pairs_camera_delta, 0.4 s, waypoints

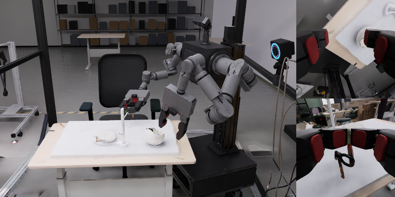R -153 102 2079, -31 55 -78, -93 -2 36, 2. L 132 182 1617, -12 75 66, -72 -52 45, 106. Camera 912, 0 -94 -34

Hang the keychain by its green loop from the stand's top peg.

R: position x=+32 y=-28 z=-123 rotation rx=-18.2 ry=+0.7 rz=-20.5 grip=-2 | L: position x=+1 y=+2 z=+0 rotation rx=+0.1 ry=+0.2 rz=+0.1
